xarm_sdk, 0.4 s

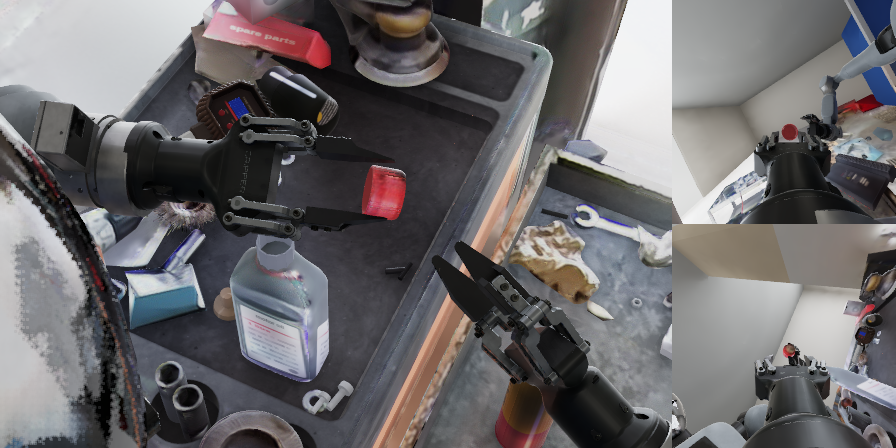R 389 58 255, 6 91 42, 31 38 -87, 73. L 389 132 279, 44 -89 11, -77 -44 -46, 43. Camera 31 -119 790, 48 39 -79, 63 -78 0
right.set_servo_cartesian([389.4, 58.3, 254.5, -64.4, -14.6, -10.9])
right.set_gripper_position(608)
left.set_servo_cartesian([389.1, 131.6, 279.2, -76.6, -61.9, -165.3])
left.set_gripper_position(362)

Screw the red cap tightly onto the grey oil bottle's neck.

right.set_servo_cartesian([390.5, 64.6, 251.3, -63.7, -13.9, -10.7])
right.set_gripper_position(605)
left.set_servo_cartesian([392.4, 123.4, 277.7, -73.6, -61.3, -167.9])
left.set_gripper_position(0)
